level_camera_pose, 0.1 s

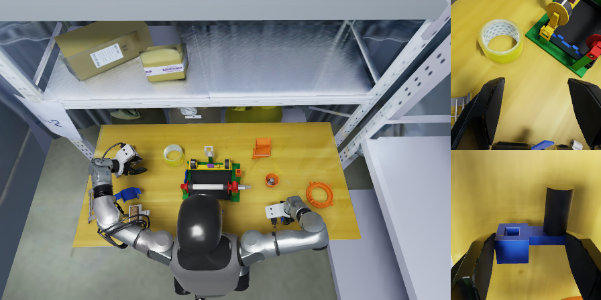R 267 1070 245, -3 100 -2, -9 2 100, 55. L -312 918 410, 64 67 37, 57 -10 -82, 55. Camera 1116, 2 89 46, 100 -2 0
R567767311497600498491502600055 L422729353564567537557490418055

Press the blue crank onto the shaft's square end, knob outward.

R564766318489599511506490599015 L422729353564567537557490418054
